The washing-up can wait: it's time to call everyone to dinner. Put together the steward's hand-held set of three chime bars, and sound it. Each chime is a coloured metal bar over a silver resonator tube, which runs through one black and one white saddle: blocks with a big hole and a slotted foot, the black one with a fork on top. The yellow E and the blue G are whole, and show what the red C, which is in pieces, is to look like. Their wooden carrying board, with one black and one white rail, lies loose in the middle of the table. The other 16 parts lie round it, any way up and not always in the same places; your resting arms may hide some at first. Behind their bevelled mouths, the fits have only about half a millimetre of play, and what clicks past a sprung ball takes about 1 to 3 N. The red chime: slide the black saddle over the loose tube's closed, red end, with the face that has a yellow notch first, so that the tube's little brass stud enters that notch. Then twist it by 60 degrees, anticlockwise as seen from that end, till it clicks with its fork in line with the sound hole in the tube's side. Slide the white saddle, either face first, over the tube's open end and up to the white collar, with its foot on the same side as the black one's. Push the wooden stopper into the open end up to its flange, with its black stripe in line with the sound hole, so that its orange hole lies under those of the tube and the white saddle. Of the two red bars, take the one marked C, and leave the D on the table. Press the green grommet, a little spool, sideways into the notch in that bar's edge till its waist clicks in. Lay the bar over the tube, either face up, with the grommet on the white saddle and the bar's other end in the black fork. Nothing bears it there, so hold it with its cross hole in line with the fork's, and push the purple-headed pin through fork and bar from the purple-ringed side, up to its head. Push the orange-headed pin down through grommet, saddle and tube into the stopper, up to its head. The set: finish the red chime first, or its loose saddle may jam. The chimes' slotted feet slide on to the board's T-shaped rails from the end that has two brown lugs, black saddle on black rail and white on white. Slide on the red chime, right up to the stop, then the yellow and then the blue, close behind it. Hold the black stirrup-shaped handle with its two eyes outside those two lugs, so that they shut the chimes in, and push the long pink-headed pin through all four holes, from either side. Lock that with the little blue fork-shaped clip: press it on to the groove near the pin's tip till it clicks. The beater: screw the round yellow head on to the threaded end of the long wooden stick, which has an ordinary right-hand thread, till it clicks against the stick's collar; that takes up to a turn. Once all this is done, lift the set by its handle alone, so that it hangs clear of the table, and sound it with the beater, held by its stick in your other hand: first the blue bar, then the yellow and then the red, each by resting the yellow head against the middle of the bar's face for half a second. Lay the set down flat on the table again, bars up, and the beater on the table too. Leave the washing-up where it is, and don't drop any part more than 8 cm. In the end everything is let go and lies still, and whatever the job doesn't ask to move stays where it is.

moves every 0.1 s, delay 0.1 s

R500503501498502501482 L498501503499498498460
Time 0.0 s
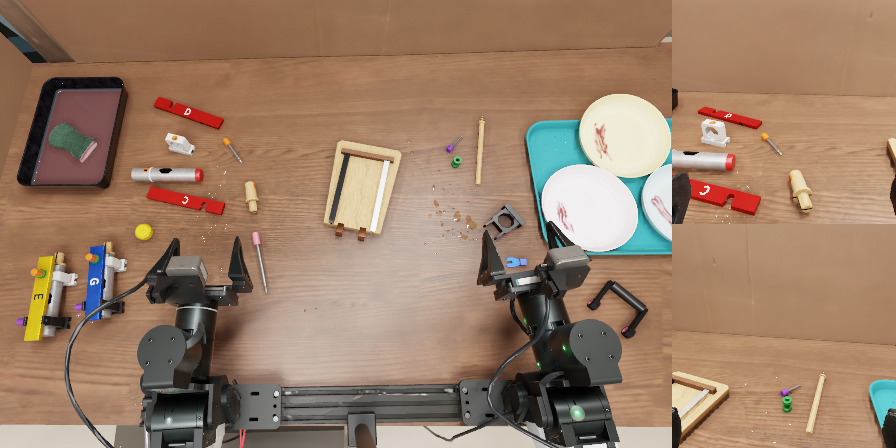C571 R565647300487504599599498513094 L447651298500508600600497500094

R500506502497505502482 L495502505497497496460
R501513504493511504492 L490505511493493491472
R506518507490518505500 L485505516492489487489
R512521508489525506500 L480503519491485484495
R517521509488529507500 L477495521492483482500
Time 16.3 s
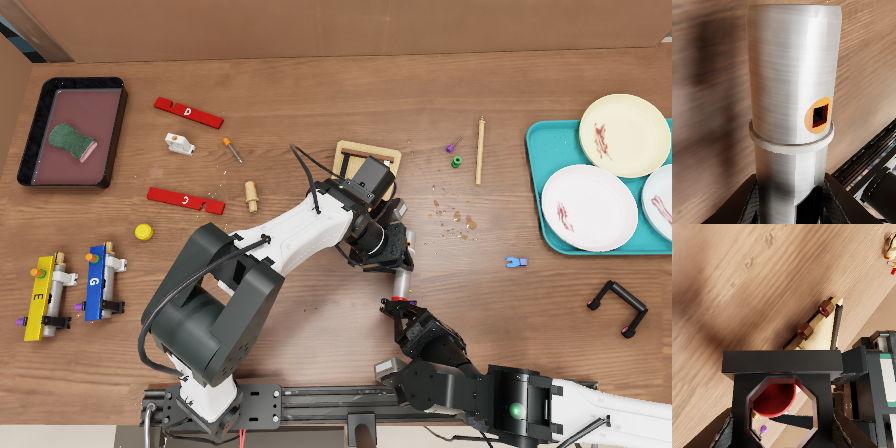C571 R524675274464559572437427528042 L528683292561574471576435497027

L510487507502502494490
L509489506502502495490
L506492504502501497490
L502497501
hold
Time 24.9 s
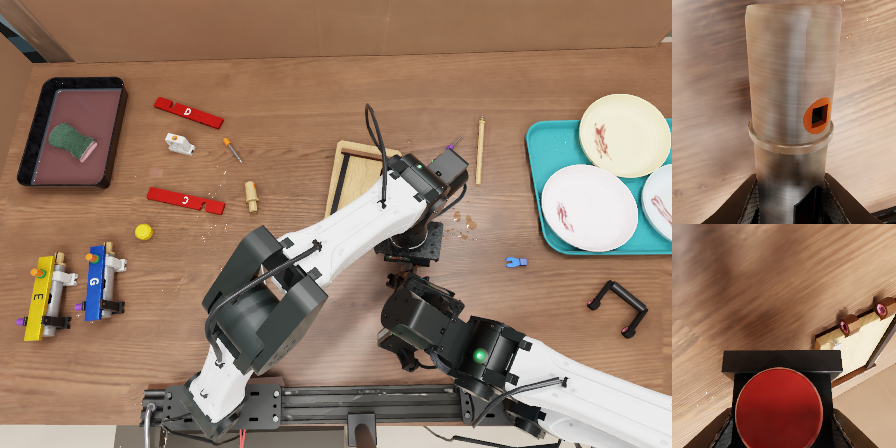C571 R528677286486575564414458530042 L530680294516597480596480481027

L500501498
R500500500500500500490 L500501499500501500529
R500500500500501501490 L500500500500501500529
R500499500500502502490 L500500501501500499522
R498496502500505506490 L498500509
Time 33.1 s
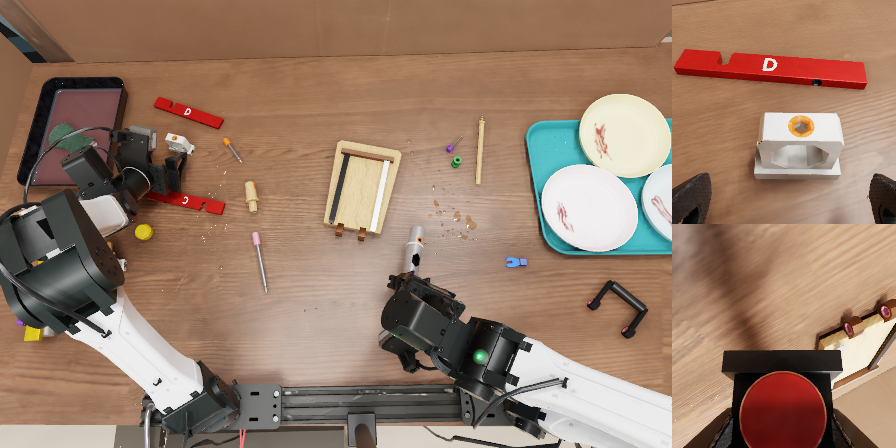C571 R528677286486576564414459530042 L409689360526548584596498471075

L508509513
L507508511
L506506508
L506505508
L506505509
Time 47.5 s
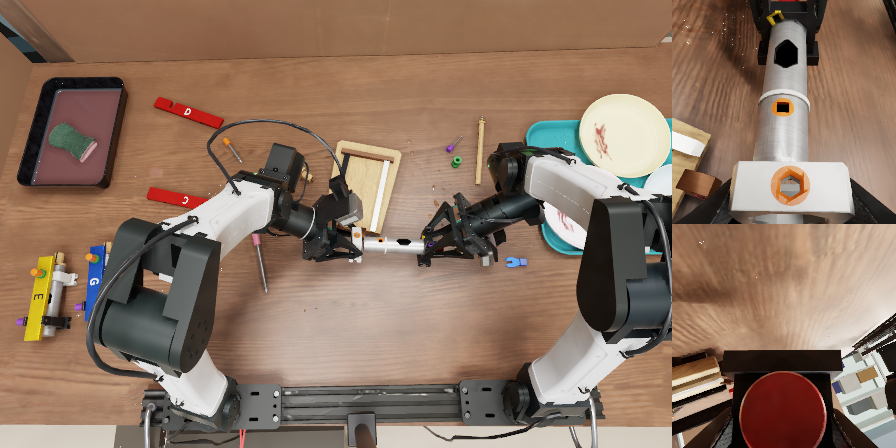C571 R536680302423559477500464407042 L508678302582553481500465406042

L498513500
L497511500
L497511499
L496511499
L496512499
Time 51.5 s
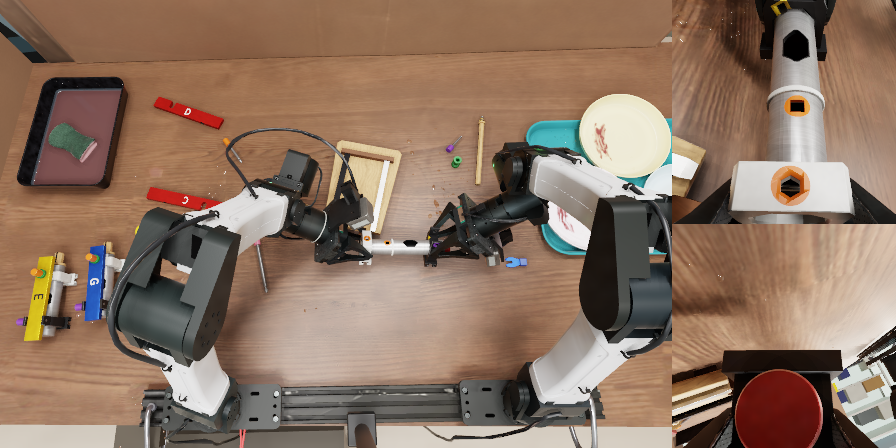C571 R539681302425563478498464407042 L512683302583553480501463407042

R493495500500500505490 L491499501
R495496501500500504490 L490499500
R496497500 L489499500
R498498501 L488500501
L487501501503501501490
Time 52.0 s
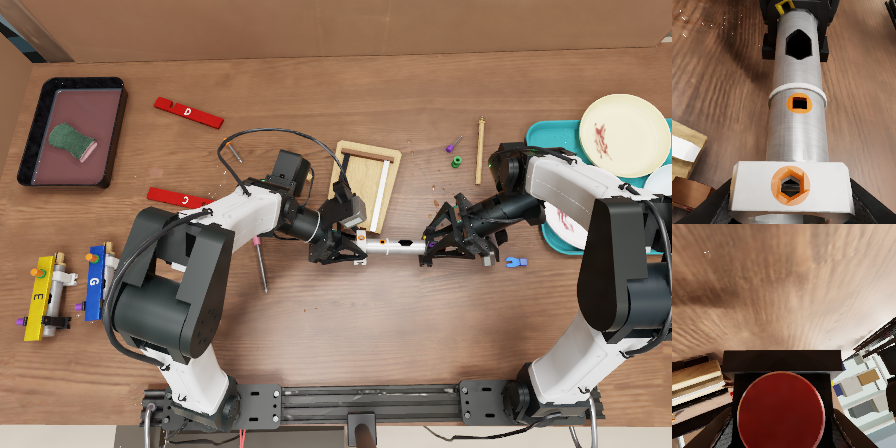C571 R536680302423559477499464407042 L510682302584551480502461408042

R502502500 L488500501503501501490
R504505500500499497490 L491500502503501500490
R505506499500499495490 L493500503503501500490
R506507499500499495490 L494499503
R506507499500499495490 L495499504
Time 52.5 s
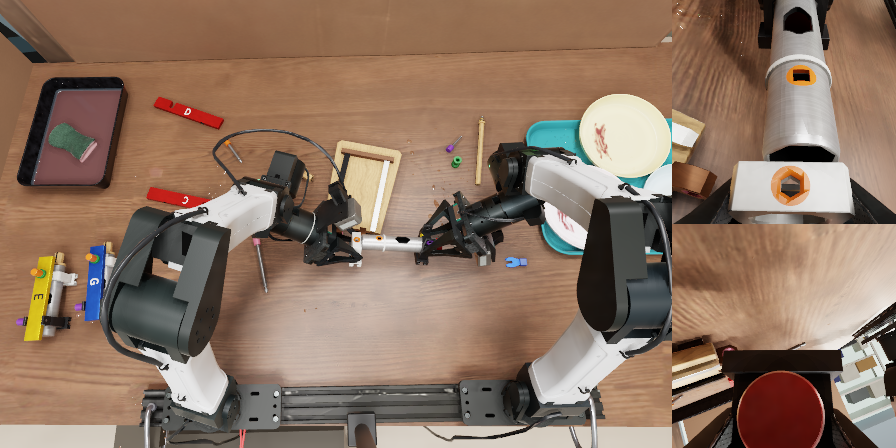C571 R535678303420555478500464407042 L508682301583551479500462408042

R506507499500499495490 L495499505
R506507499500499495490 L495499505
R505505500500499496490 L496499505
R504504500 L498499504
R503502501 L499499504
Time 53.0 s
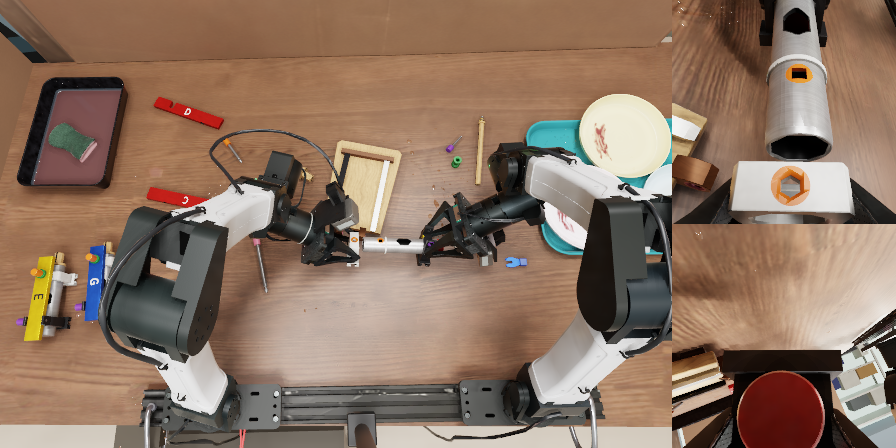C571 R536679302422558477500464407042 L507682301583551479500462407042

R502501501 L500499503
L500499503
L500499503
L500499503
L500500502
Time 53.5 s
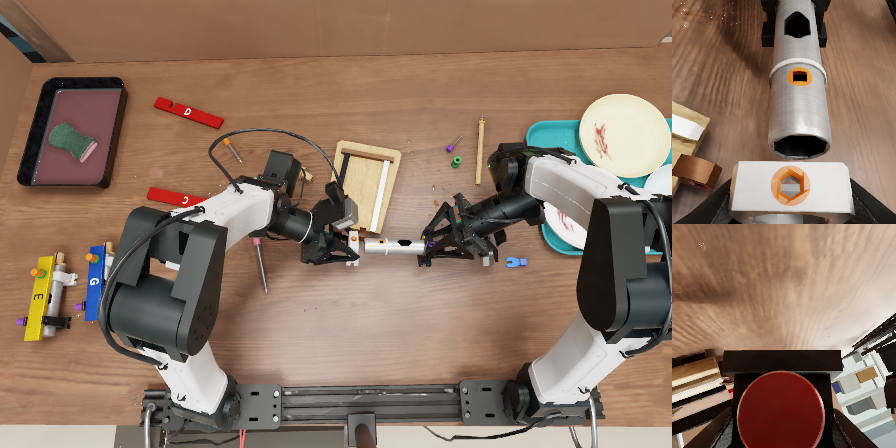C571 R536680302423559477500464407042 L507682302583552480500463407042

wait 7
L502498498500500500490
L504496496501499500490
L505495494
L506494492
L504495490
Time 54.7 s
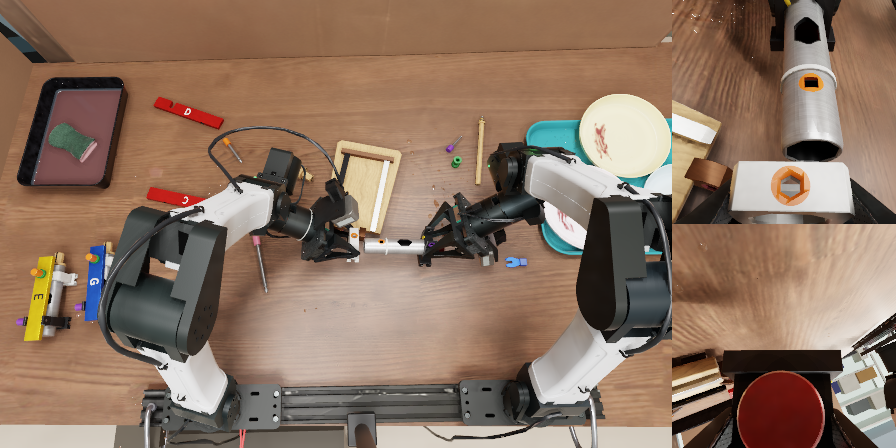C571 R536680302423559477500464407042 L507682304583552482501465406042

L504495490
L503496490
L502496490
L502496490
L502496490
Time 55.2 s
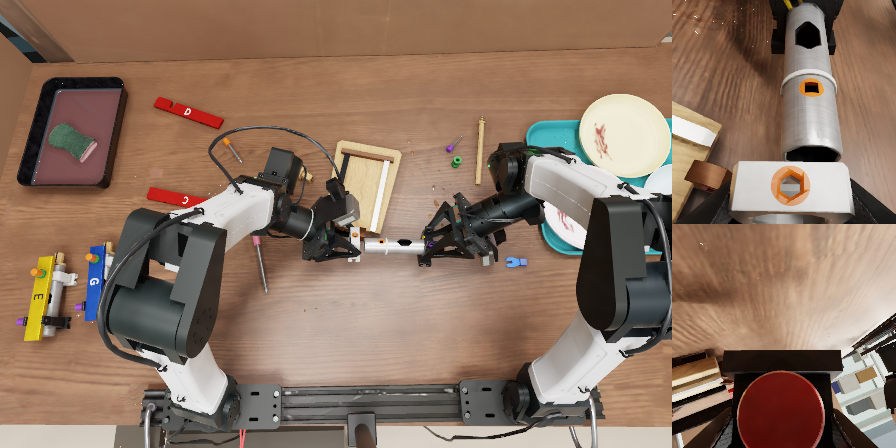C571 R536680302423559477500464407042 L507682303583552482502464407042

L502497493
L502498496
L501500498
hold
hold
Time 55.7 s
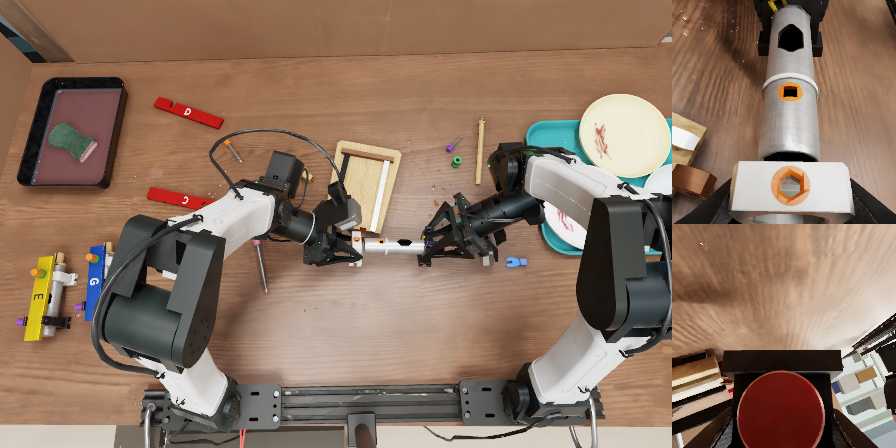C571 R536680302423559477500464407042 L508681301583552481502464407042

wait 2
L503499500502500500490
L506499501
L505499500
L502500500
hold
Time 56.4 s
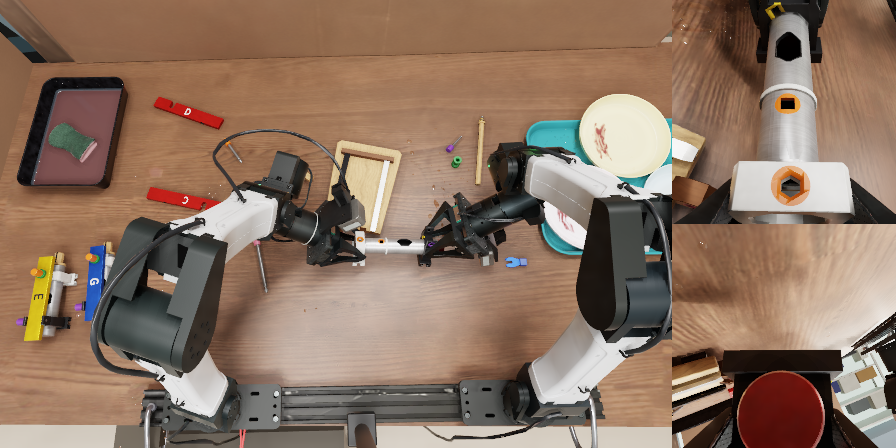C571 R536680302423559477500464407042 L509680301583552482501466406042

hold
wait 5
L501500501
L503500500
L505501500
L506501500
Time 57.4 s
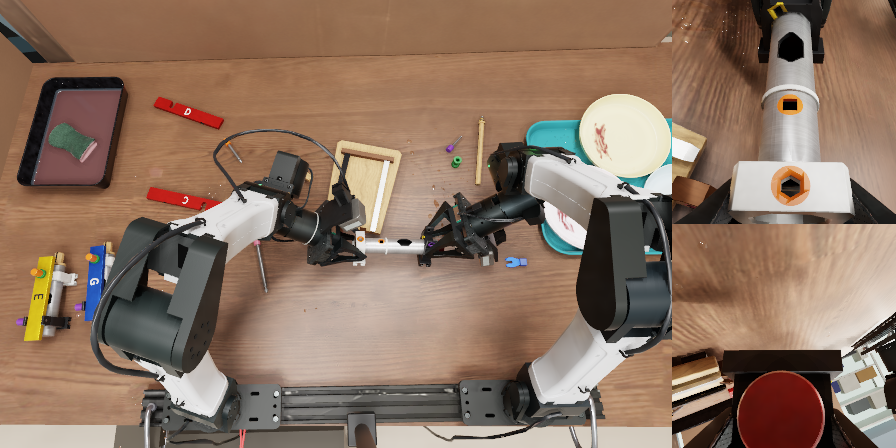C571 R536680302423559477500464407042 L510680302583552483502466406042

L507501499
L508502499
L508502498
L508502498
L508503498
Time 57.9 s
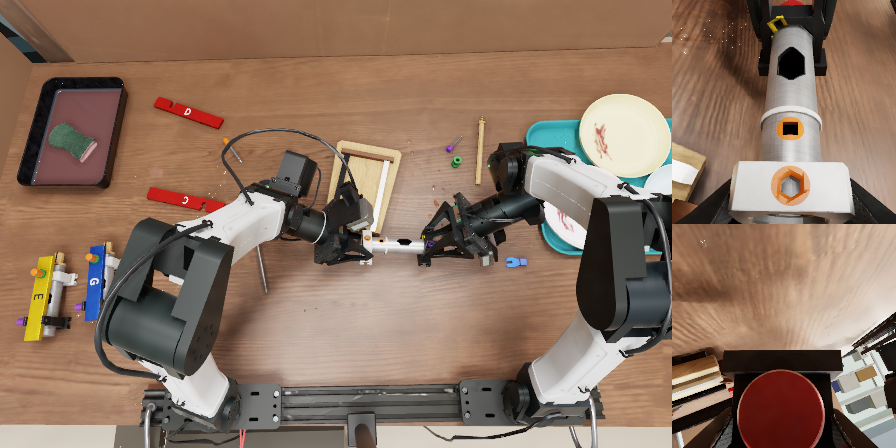C571 R536680302422559477500464407042 L513680302583553483501467406042

L506503498
L507503497
L507504498
L507504498
L507504497
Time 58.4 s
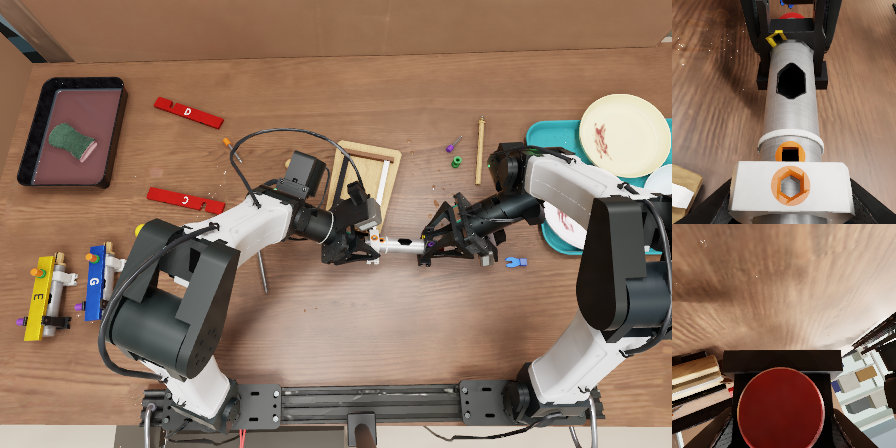C571 R536680302422559477500464407042 L516680302583553483502468405042

L508505498
L508505497
L508505497
L509505497
L507505497
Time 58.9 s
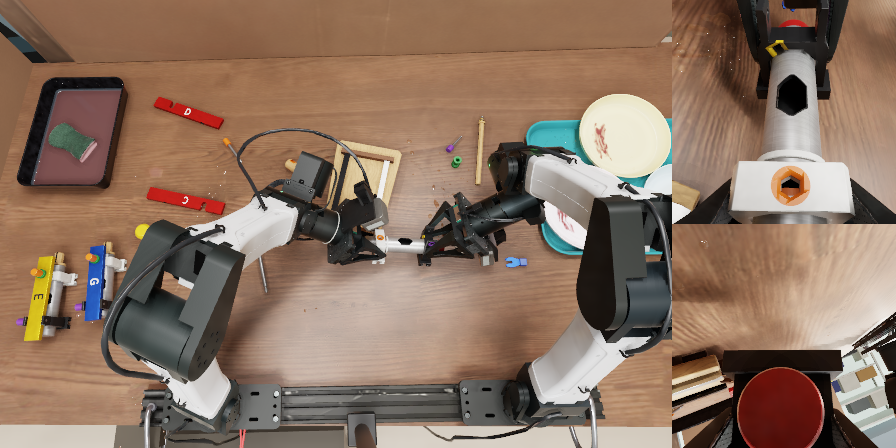C571 R536680302422559477500464407042 L518680302583553484503468405042

L505505497497501500490
L503505497
L503505498
L503505498
L503505498
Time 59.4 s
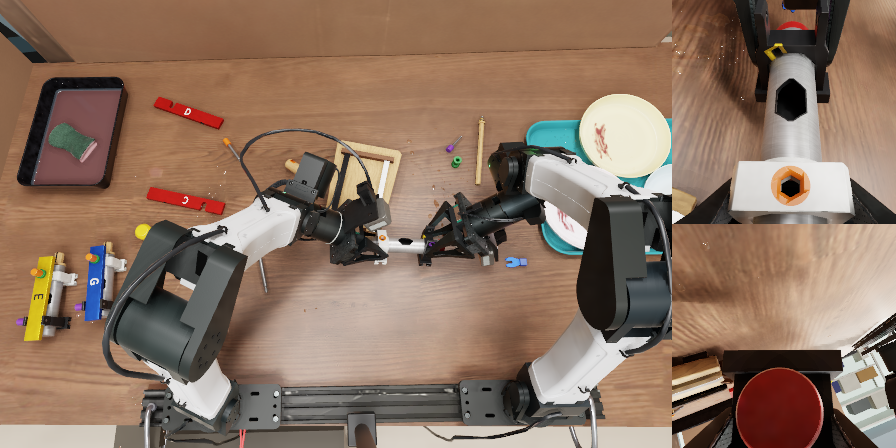C571 R536680302423559477500464407042 L519680302583554484503467406042

L503504498
L502502499
hold
hold
R498499501
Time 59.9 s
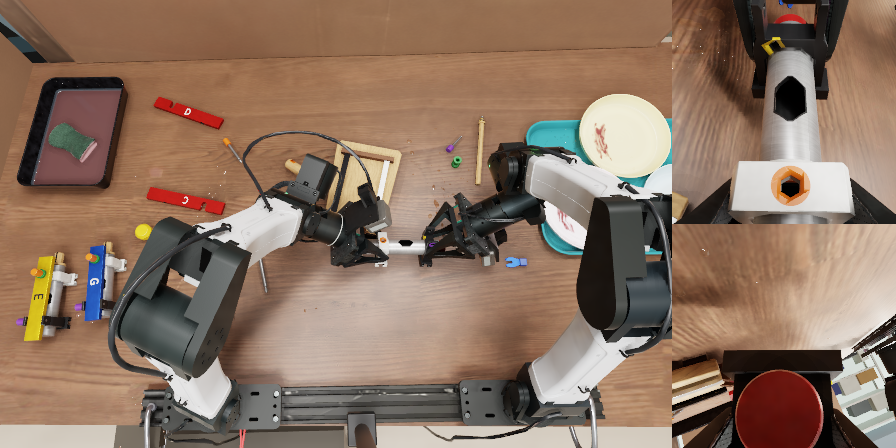C571 R536680302423560477500464407042 L519681301583553482502465406042

R498499501 L501499501
R498498501 L501499501
R499498501 L501499501
R499498501 L501499501
R499498501 L501499501
R498499501
R498499501
R499499500
R499499500
R499499500
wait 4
L500500500501500500529
R500500500 L500500499501500500529
L500500499500500500524
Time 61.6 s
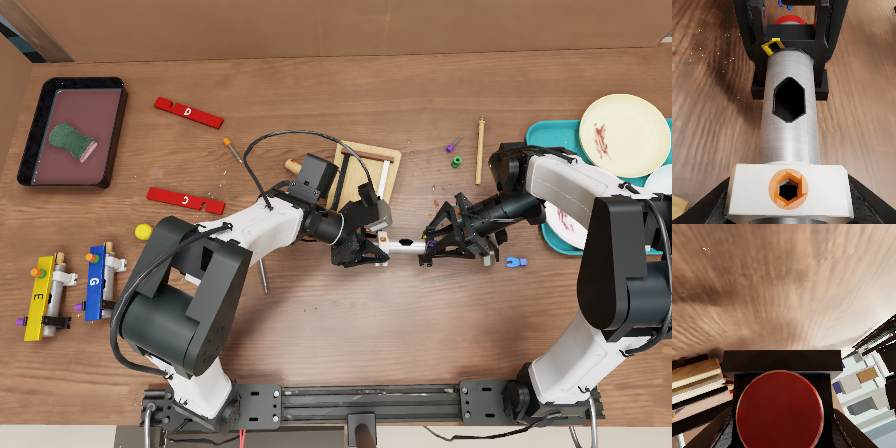C571 R536680302422558478500464407042 L520681301583553482501466406057

R504504498500499497490 L497501502
R505506498500498495490 L491497504
R505506498500498495490 L486493505500498501500
R505506498500498495490 L479484507
R504505498500498496490 L474474511503498500500
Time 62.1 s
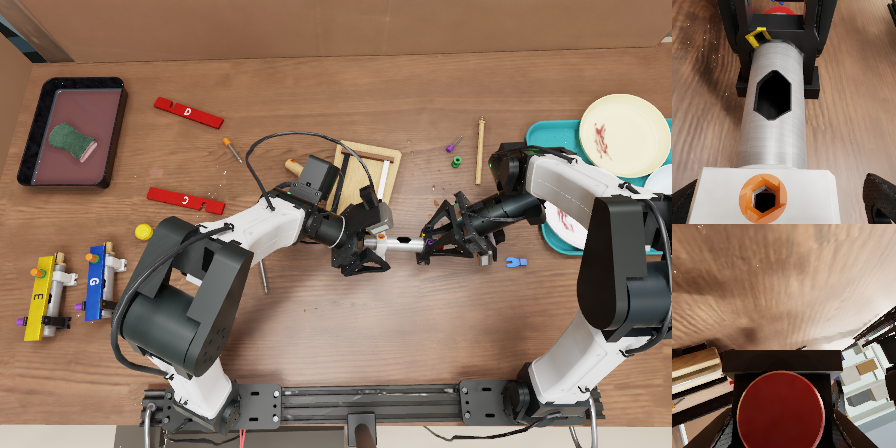C571 R536679303421557478500464407042 L519682299582554479502462408069

R503503499 L473469515505496499500
R502502499 L476467517506494499500
L480475518502489501500
L482483519497484504500
L483490519492480506500
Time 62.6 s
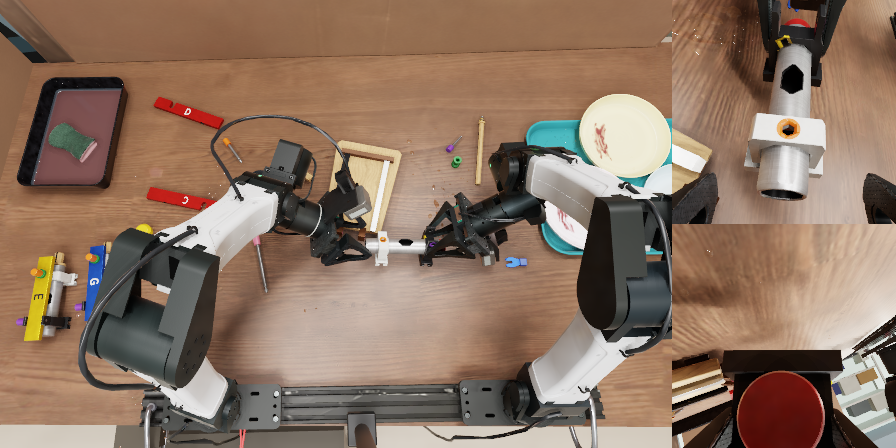C571 R537680302423560477500464407042 L510674304583554485510460409069

L483494520490477508500
L482496519488475509479
L481498517486474510479
L480500517486473510490
R499499501 L479501517486472510500
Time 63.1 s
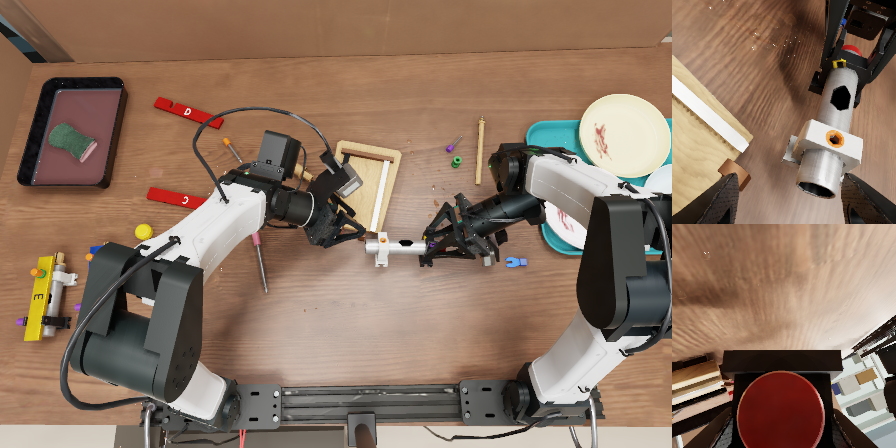C571 R537680302423560477500464407042 L507672311580560498535451420049

R499499501 L479501517486472510500
L478500517486472510500
L478500519487472510500
L478498521488471510500
L478495523488471510500
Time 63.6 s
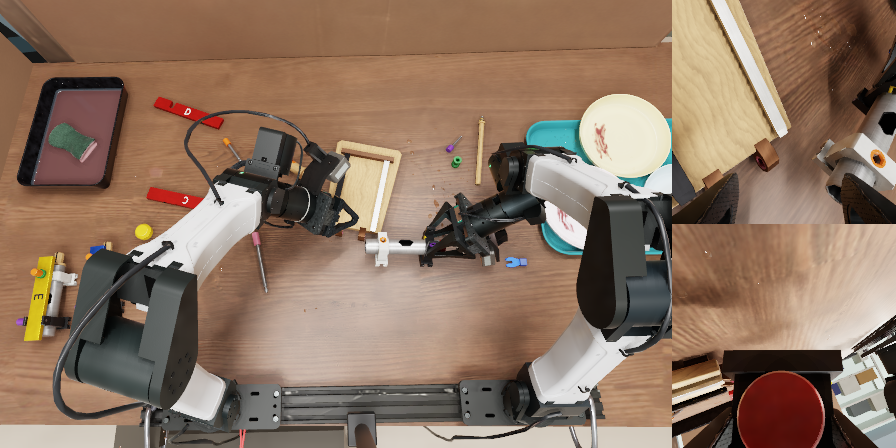C571 R537680302423560477500464407042 L502675316572569508561443445049

L477494523488471510500
L477494523489472510500
L477496523489472510500
L477498522488471511500
L477501522488471511500
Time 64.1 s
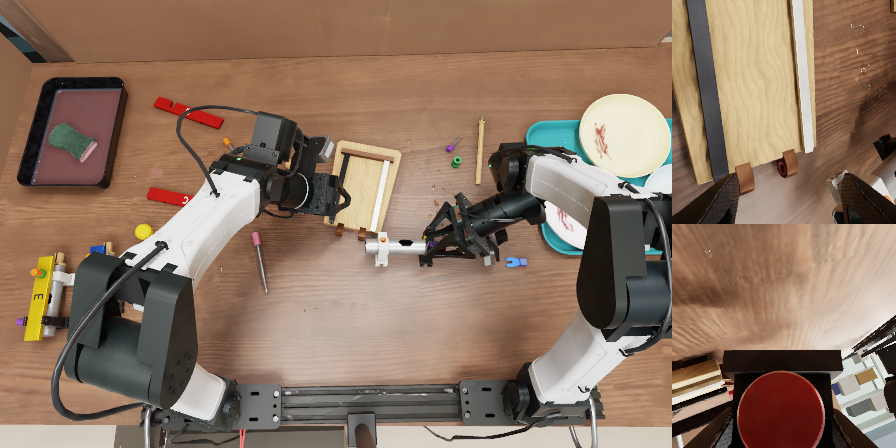C571 R537680302423560477500464407042 L498672323560578517579444475049

L477505521487471511500
L477507519486472511500
L477507519487472511500
L477505520488472512500
L476504520488472512500
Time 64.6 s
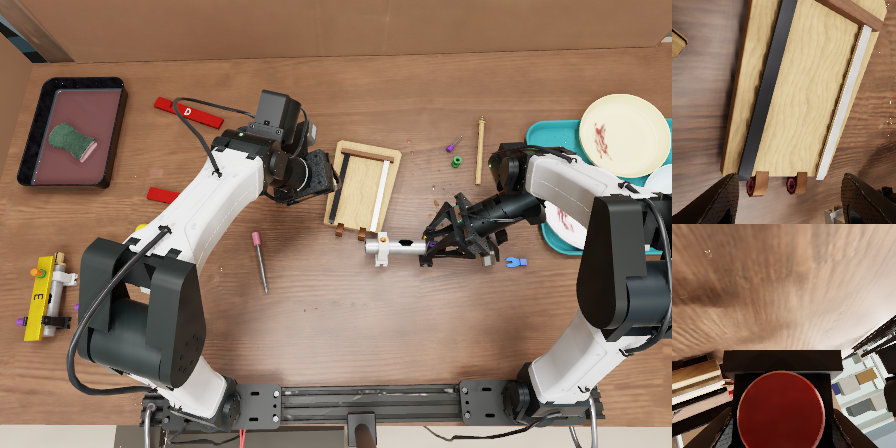C571 R537680302423560477500464407042 L493673329545587518587452510049

L476504520488472512500
L475505520488472512500
L475505519488471512500
L474505519488471512500
L473504519489471512500
